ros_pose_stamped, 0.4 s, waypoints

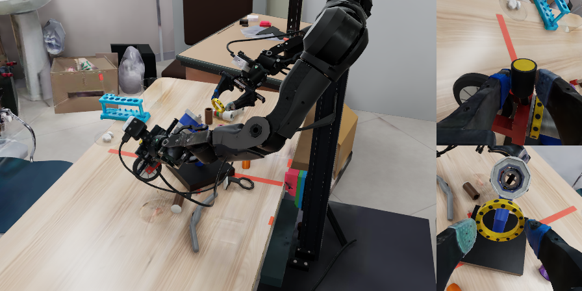R 287 -33 195, 48 80 -35, 87 -45 18, 45. L 434 127 132, 69 -59 -42, -32 -77 55, 22. Camera -55 1004 776, 27 -79 -55, -95 -32 0
right_pose: {position: {x: 0.2868, y: -0.0326, z: 0.1947}, orientation: {x: -0.673, y: -0.470, z: -0.522, w: 0.232}}
right_gripper: {position: 0.0454}
left_pose: {position: {x: 0.4342, y: 0.1275, z: 0.1321}, orientation: {x: 0.843, y: -0.024, z: 0.418, w: 0.338}}
left_gripper: {position: 0.0224}

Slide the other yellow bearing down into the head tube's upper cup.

right_pose: {position: {x: 0.2867, y: -0.0326, z: 0.1946}, orientation: {x: -0.673, y: -0.470, z: -0.522, w: 0.232}}
right_gripper: {position: 0.0000}
left_pose: {position: {x: 0.4267, y: 0.1188, z: 0.1391}, orientation: {x: 0.843, y: -0.020, z: 0.415, w: 0.342}}
left_gripper: {position: 0.0000}
